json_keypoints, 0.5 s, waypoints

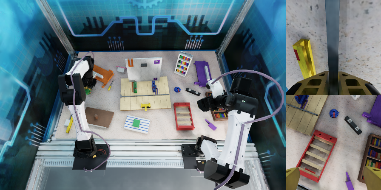R 200 -305 254, 53 24 -81, 41 -91 0, 74. L 402 387 31, -12 26 -96, -10 -96 -25, 9. Camera -152 -7 942, 48 2 -88, 0 -100 -2
{"right": {"points": [136.2, -334.3, 351.2, 180.2, -262.6, 253.6, 219.0, -347.8, 253.5]}, "left": {"points": [417.0, 354.9, 146.1, 400.9, 372.8, 27.7, 403.9, 400.4, 34.9]}}

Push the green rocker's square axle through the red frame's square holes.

{"right": {"points": [136.2, -334.3, 351.2, 180.0, -262.1, 253.6, 219.3, -348.3, 253.5]}, "left": {"points": [413.0, 355.4, 130.4, 391.5, 376.4, 13.8, 392.4, 395.8, 18.8]}}
